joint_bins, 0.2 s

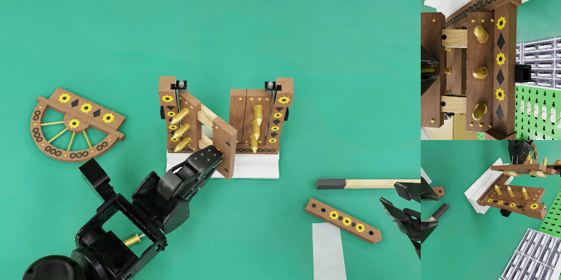R joints -42 -84 73 -133 -62 19 -14, 422 -205 184, 68 45 -58, 65 -73 21, 25. L joints -16 40 -53 -92 129 2 -17, 511 57 140, 73 -68 0, 0 0 100, 10. Camera 140 55 832, 50 0 -86, 1 -100 0

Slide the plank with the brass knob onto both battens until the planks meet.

128 128 128 128 128 128 128 62 128 129 128 128 129 129 128 0
